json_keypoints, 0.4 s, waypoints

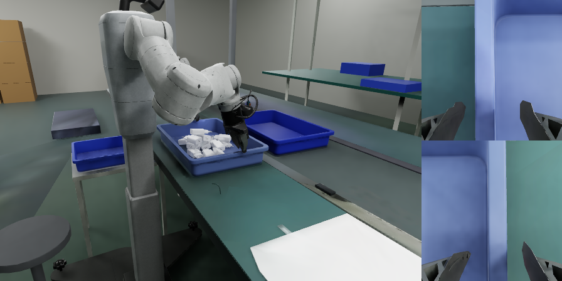R 301 -243 90, 30 -1 -95, -3 -100 0, 46. L 314 207 91, 30 -2 -95, -2 -100 1, 46. Camera -208 -1035 455, 41 85 -34, 90 -44 0
{"right": {"points": [264.8, -242.8, 204.2, 301.6, -210.6, 89.8, 299.9, -276.3, 89.7]}, "left": {"points": [277.5, 209.7, 205.0, 312.9, 174.2, 91.0, 314.6, 240.6, 90.2]}}

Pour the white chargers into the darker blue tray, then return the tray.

{"right": {"points": [251.2, -244.3, 161.1, 263.9, -212.1, 41.6, 262.3, -277.5, 41.7]}, "left": {"points": [262.9, 211.1, 161.6, 273.8, 178.0, 42.2, 275.3, 243.5, 42.2]}}
